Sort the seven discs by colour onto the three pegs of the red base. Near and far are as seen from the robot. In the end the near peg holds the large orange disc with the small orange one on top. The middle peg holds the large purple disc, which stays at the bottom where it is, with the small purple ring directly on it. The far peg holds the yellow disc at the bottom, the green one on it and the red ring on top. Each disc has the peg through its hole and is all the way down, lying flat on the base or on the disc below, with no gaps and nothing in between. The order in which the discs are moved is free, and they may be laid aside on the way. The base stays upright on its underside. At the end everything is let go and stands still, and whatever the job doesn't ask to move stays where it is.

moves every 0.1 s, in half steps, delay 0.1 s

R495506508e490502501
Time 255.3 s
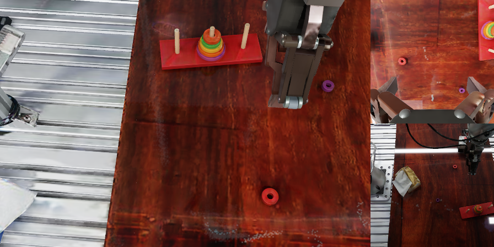C563 R526595318498600501494501400095e636447316

R479522536498496498500e464508503
R459546573498492498500e428516509
R446570612498492498500e401528517
R452590636500492496500e386540526
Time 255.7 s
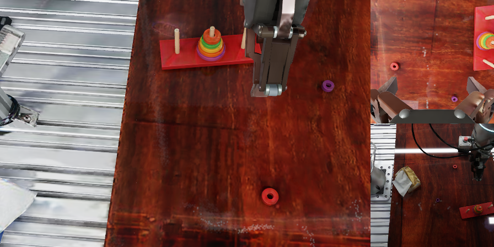C563 R520601326497600500502500400095e628449317

R461600651500494496500e384548535
R473598646500494496500e397552540
R485582627502498496500e417548538
R494556585e448534528
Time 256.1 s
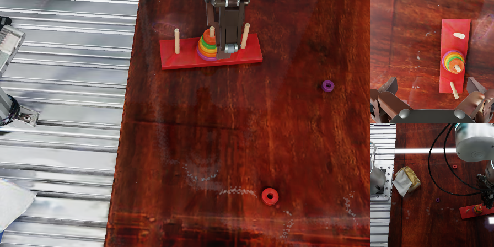C563 R513616350499600500511500401095e610456322

R499526536e477516514
R499506510
R496498502
hold
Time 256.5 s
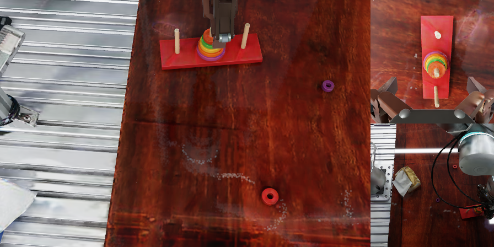C563 R512623360500600500510500401095e603461326

hold
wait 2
R498520504e486508505
R499554512e465524511
R507568512e459530511
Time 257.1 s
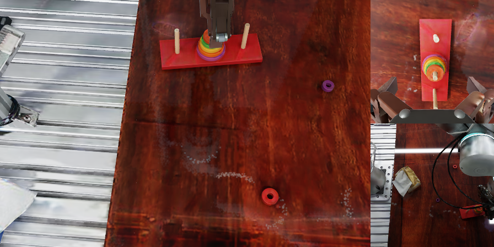C563 R511625361499600500510501401095e602461326

R515546507e474520506
R510518503
R502502504
hold
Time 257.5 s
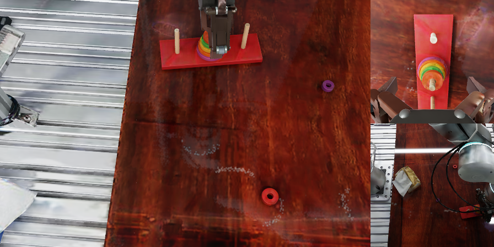C563 R512632362500600500510500401095e598465327

hold
R500500502500500500460
R500500502500500500460
R500500500500500500460
R500500500500500500460
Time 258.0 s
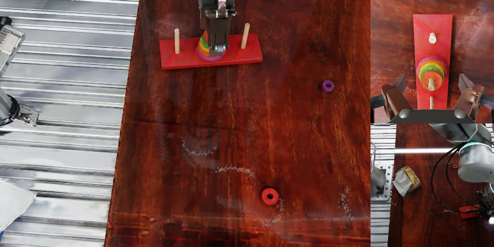C563 R512632362500600500510500401067e598465327

R500500500500500500460
R500500500500500500460
R500500500500500500463
R500500500500500500466
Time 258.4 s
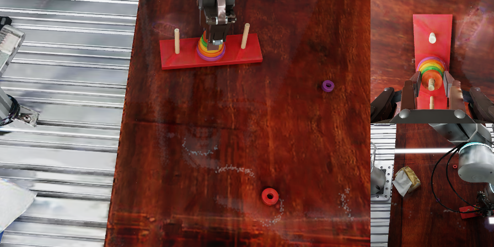C563 R512632362500600500510500401035e598465327

R500500500500500500466
R500500500500500500466
R500492500
R500484500
R498470500
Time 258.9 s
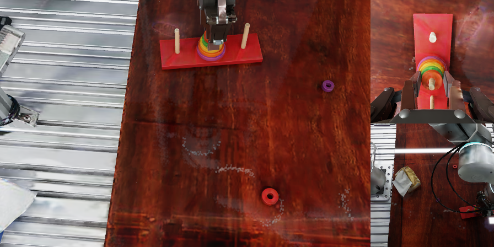C563 R512631362500600500510500401035e598464327

R496460500
R494452500
R494450500
R502454502
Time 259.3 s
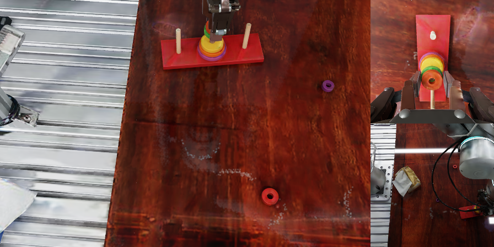C563 R513626362501600500510500401035e602462327

R510460503
R532464504
R548464504
R569458505
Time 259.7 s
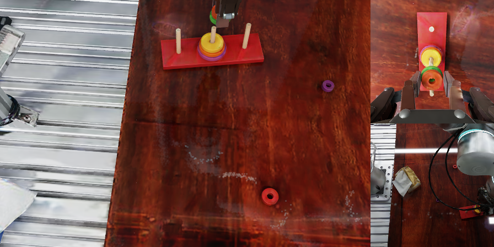C563 R516617363500600500510500401035e610457326

R579450506
R575452507
R567456507
R540474503
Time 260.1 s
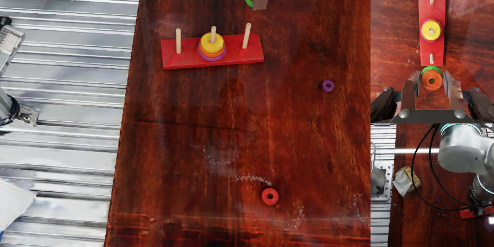C563 R528610364500600500510500401035e622452324

R516490501
R504498498
hold
hold
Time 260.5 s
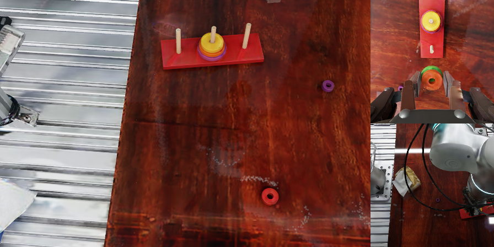C563 R533606364500600500510500401035e627450324

R504518502e490504503
R518560505e469510510
R545612507e443522518
R577650504498502494490e424532526
R598656501497502492490e420538528
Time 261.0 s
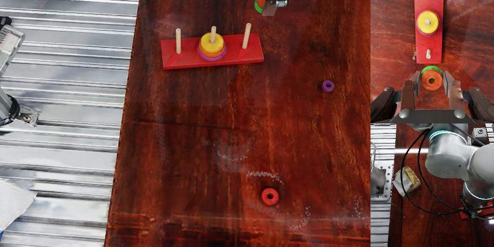C563 R534618366496600501511502401035e621452326

R600632497497502492490e430536525
R580588494497502492490e453526517
R546542497500502494490e479514510
R514514501
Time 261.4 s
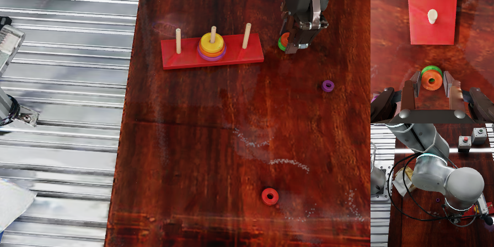C563 R548639366499600500510500401035e610458330

hold
hold
hold
hold
R500500500500500500528
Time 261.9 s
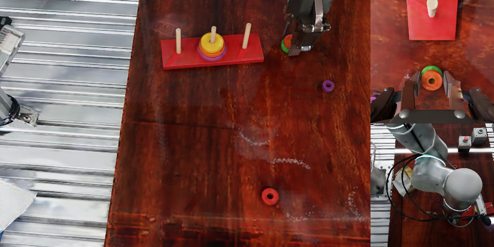C563 R549640366500600500510500400035e609458330

R500500500500500500528
R500494500500500500528
R500488500500500500518
R498488500
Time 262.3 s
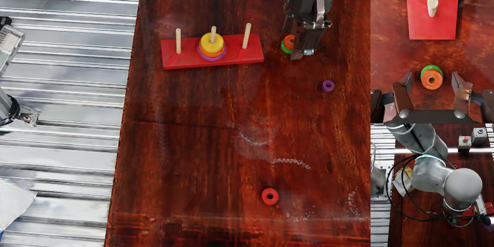C563 R550640366500600500510500400059e610458330

R498494500
hold
hold
R476496500e492504501
R420492498e472514498
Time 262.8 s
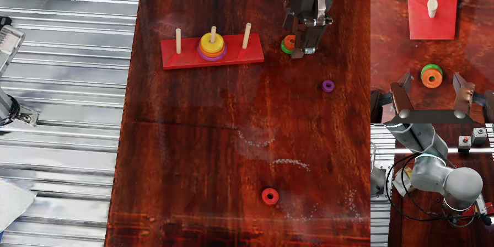C563 R549639366500600500510500400062e610458330

R353484493e446530496
R308474486e431538491
R312470480500496506500e433540487
R360476482500498506500e451530490
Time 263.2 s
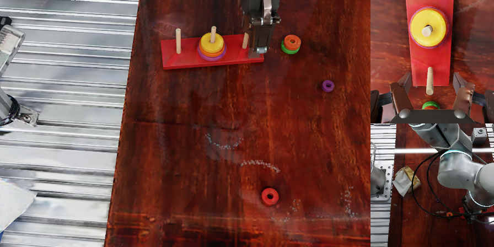C563 R530637364502600500509500400062e603462329

R431488493e475516494
R480498499
hold
hold
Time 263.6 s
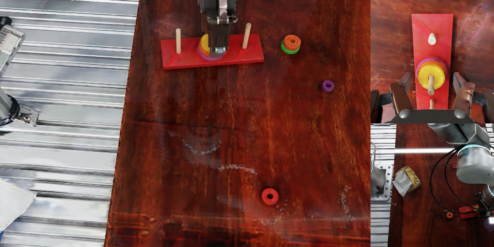C563 R513634362499600500510500400062e597465328

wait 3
R500500500500500500460
R500498500500500500460
R500500500500500500460
R498500500500500500460
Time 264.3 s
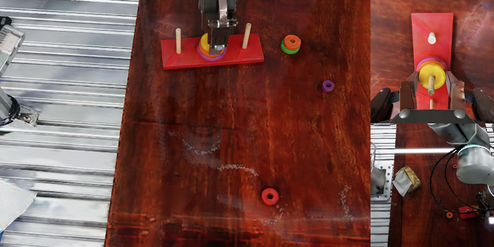C563 R513634362500600500510500400041e597465328

R498500500500500500460
R500498500500500500460
R500492500500500500460
R500486500
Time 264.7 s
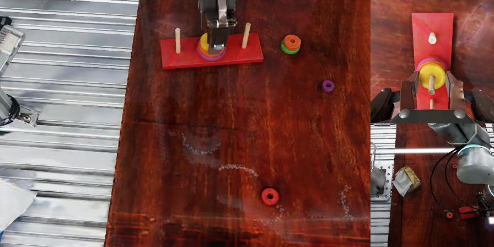C563 R513634362500600500510500400040e597465328

R498476500
R498470500
R496462502
R494456502
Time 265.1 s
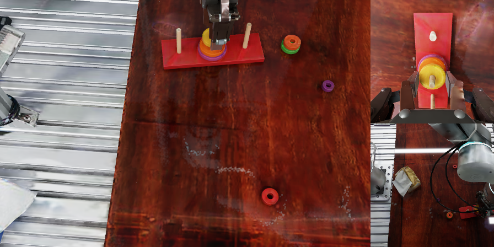C563 R513630362500600500510500400040e599463327

R492454503
R492454503
R488460501
R482464501
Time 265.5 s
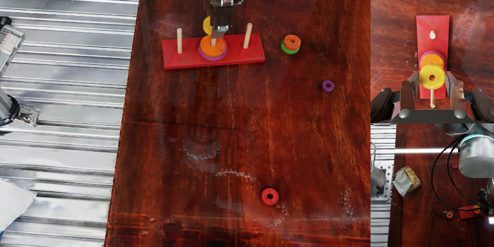C563 R513623362501600500510500400040e603461326

R472470500
R464472499
R472482498
R486492497
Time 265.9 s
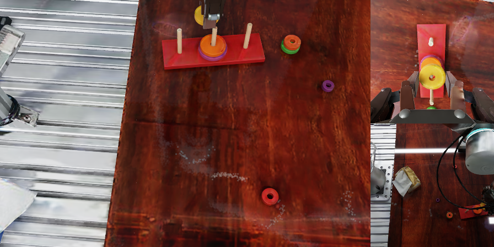C563 R509617362500600500509500400040e604460326

hold
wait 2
R494504496497498512490
R486508497494498525490
R500512500492502527490
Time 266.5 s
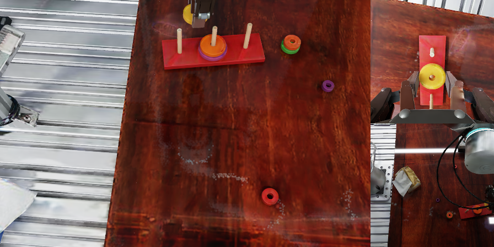C563 R504616361492600499511500401040e605460327

R508516501492502527490
R508514499492502527490
R508516497492502527490
R502516496492502529490
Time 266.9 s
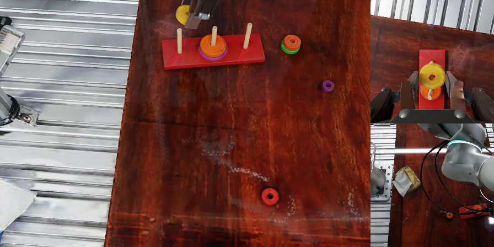C563 R502617362470595494511497401040e609459331

R501520492490502527490
R503522488491500517490
R499520488495502508490
R491512491496500506490
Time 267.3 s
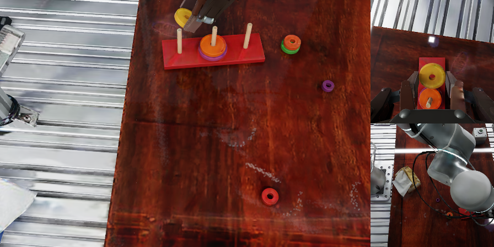C563 R501620362455589490511495401040e611460339

R495510492
R494508500
R492506501
R494506500
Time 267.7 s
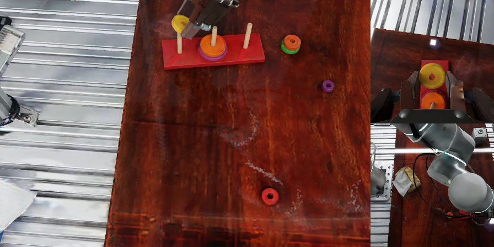C563 R500622361454588489512494401040e609462341

R494506500
R492504501
R494502500
R494502500
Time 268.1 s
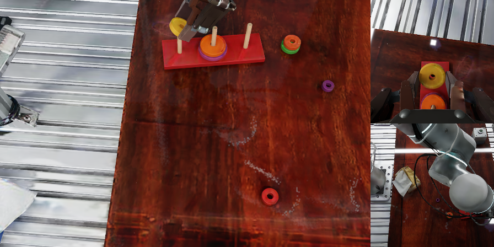C563 R499623360454588489512494401040e608463342

R494504502
R496504502
R496502502
R496502502
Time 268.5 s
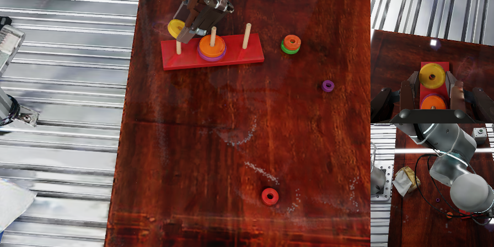C563 R498624360454588489512494401040e607463342

R496502502502502494490
R496502504503502486490
R494498504507498481490
R494498506509498479490
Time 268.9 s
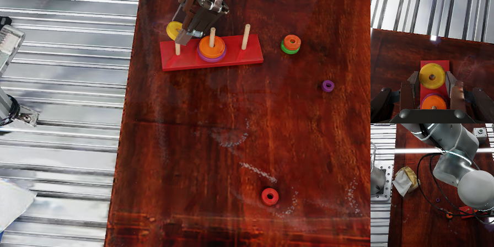C563 R498625360458590489510493401040e606463339

R495498508508498477490
R495498508508498475490
R493498509510500473490
R491496509510500471490
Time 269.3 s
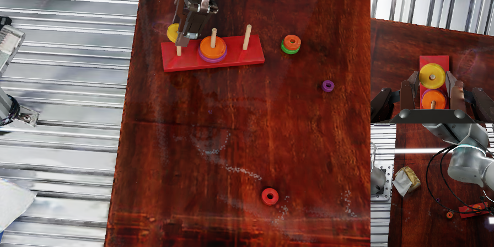C563 R499625359478597494510496401040e601463330

R487494509510498469490
R479492512510500469490
R475490510507500485490
R472492506
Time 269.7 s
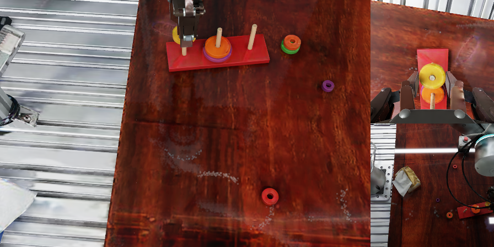C563 R499626359500600499510499400040e594467325

R492496507
R498500506
hold
hold
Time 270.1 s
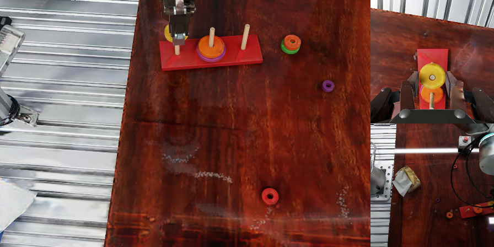C563 R497625360500600500510500401040e593468325

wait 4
R500510502
R500518502
R504524502
R504524502
R506524502
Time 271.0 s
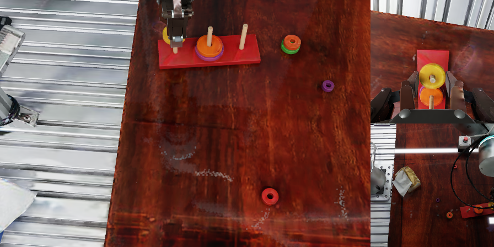C563 R496627361499600501510501401040e591469325

R506522502
R506520502
R506514502
R506512502
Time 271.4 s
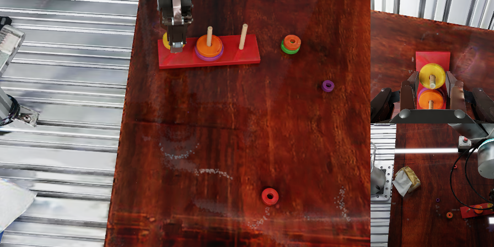C563 R497631361500600501510501401040e589471325

R506512502
R506514502
R506514502
R506514502
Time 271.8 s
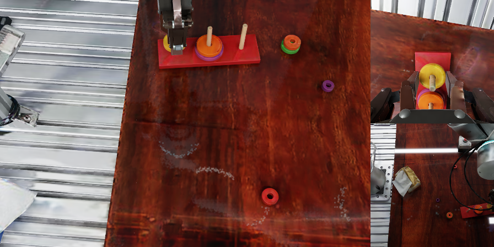C563 R497633361500600501510501401040e588471325

R504512500
R506510500
R504510500
R504508500
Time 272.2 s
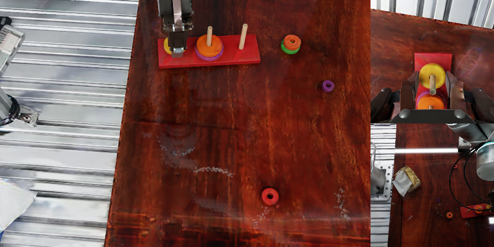C563 R497635361500600501510501401040e588472325

R504508500
R504506500
R504508500
R504508500
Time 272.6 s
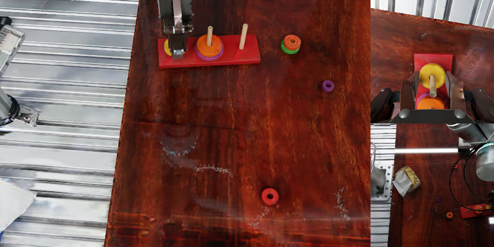C563 R497636361500600501510501401040e587473325

R506510500
R504510500
R504510500
R504508500
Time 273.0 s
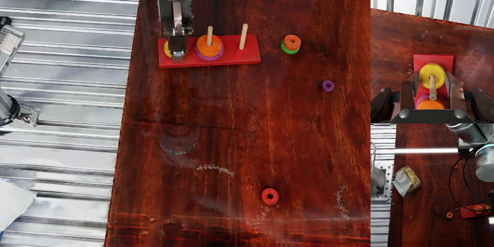C563 R497637361500600501510501401040e586473325

R504506500
R504504500
R504502500
R504502500
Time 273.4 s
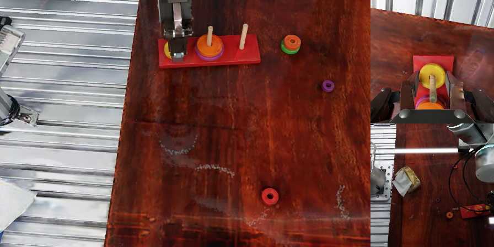C563 R497638361500600501510501401040e586474325

R504502500
R504502500
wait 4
R500500500500500500525
R500500500500500500525
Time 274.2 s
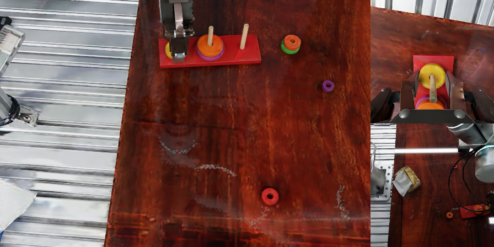C563 R497638361500600500510500401040e586474326

R500500500500500500525
R500500500500500500517
hold
hold
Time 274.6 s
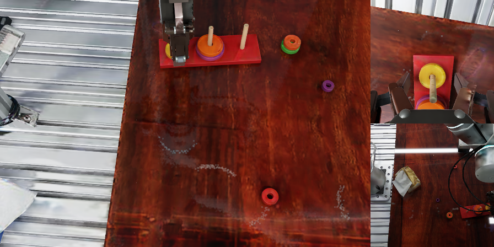C563 R497638361500600500510500400065e586473326

hold
R528496504e517486507
R585490508500506500500e551460516
R605488508498508500500e561452518
R572494501e539470509
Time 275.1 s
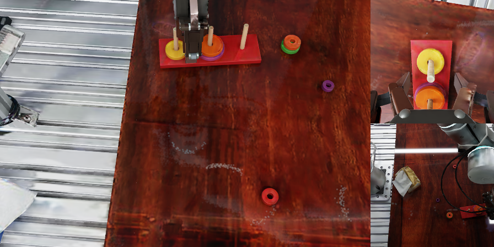C563 R503637362499600501508501400065e590471327

R526498496
R500498494
R496496496
hold
